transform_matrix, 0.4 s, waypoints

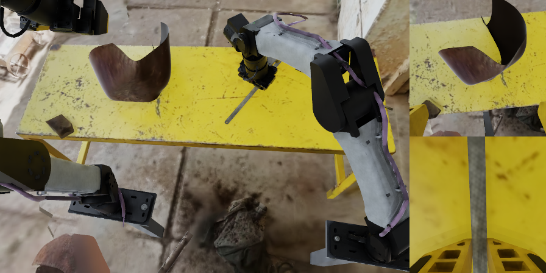R 412 -19 13, 24 -14 -96, -49 -87 0, 12. L 276 353 328, 50 0 -87, 1 -100 1, 94. Camera -116 -4 718, 42 15 -89, 17 -98 -8
right matrix: 0.838 -0.489 0.243 0.412 -0.470 -0.872 -0.136 -0.019 0.278 -0.001 -0.961 0.013; gripper: 0.012
left matrix: 0.868 0.010 0.497 0.276 0.012 -1.000 -0.001 0.353 0.497 0.007 -0.868 0.328; gripper: 0.094

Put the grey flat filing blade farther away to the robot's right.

right matrix: 0.840 -0.489 0.235 0.411 -0.470 -0.872 -0.137 -0.018 0.272 0.005 -0.962 0.036; gripper: 0.000
